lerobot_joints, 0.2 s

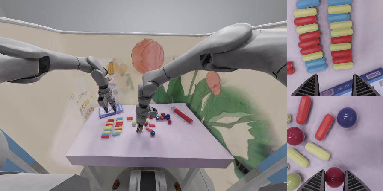R joints 42 -5 -127 -94 -103 41 -25, 320 67 47, 7 14 -99, -98 -18 -9, 34. L joints -38 43 125 -66 30 -61 -38, 453 306 104, 15 1 -99, -2 100 0, 60. Base. Camera -122 25 579, 88 2 -48, 3 -100 1
{"right_j1.pos": 42.1, "right_j2.pos": -4.7, "right_j3.pos": -127.4, "right_j4.pos": -93.8, "right_j5.pos": -102.7, "right_j6.pos": 41.4, "right_j7.pos": -24.7, "right_grip.pos": 28, "left_j1.pos": -38.3, "left_j2.pos": 43.1, "left_j3.pos": 125.0, "left_j4.pos": -66.4, "left_j5.pos": 30.0, "left_j6.pos": -61.3, "left_j7.pos": -37.6, "left_grip.pos": 50, "forward.pos": 0.0, "left.pos": 0.0, "turn_left.pos": 0.0}

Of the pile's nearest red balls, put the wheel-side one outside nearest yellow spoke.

{"right_j1.pos": 40.5, "right_j2.pos": -4.3, "right_j3.pos": -127.9, "right_j4.pos": -93.1, "right_j5.pos": -103.1, "right_j6.pos": 41.0, "right_j7.pos": -23.9, "right_grip.pos": 24, "left_j1.pos": -38.3, "left_j2.pos": 43.1, "left_j3.pos": 125.0, "left_j4.pos": -66.4, "left_j5.pos": 30.0, "left_j6.pos": -61.3, "left_j7.pos": -37.6, "left_grip.pos": 50, "forward.pos": 0.0, "left.pos": 0.1, "turn_left.pos": 0.0}
